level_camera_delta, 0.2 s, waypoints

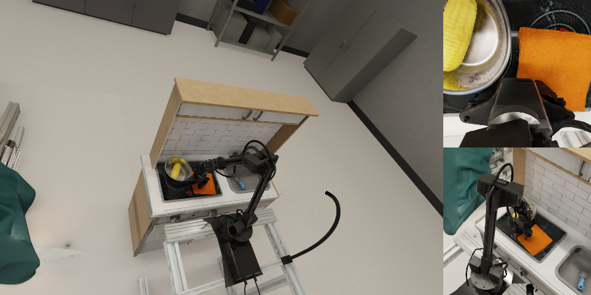R 252 839 563, -1 100 2, 95 0 30, 49. Camera 916, 31 68 67, 91 -41 0

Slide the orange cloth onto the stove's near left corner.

R500503500499500500497
